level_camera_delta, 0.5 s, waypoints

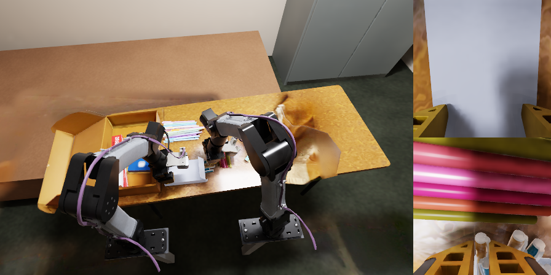R -7 837 421, -23 97 -9, 30 -2 -96, 8. L -155 813 360, 31 95 2, 9 -1 -100, 60. Camera 854, -2 85 53, 100 2 0

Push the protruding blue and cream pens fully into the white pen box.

R499499496501517500496 L498503497500500501501
